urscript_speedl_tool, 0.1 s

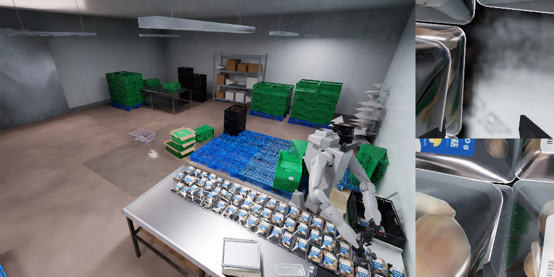R 1275 1635 992, 47 88 -4, -43 19 -89, 0. L 1403 1654 1150, -27 95 -14, 45 25 86, 53. Base. Camera 1727, 0 45 89, 100 0 0

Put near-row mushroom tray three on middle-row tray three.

speedl(in_tool([-0.031, 0.008, 0.060, 0.03, -0.01, 0.01]), a=5) # right
rq_move(255) # right
speedl(in_tool([0.004, -0.005, 0.037, 0.02, 0.07, 0.04]), a=5) # left
rq_move(101) # left
set_base([0.000, 0.000, 0.00])
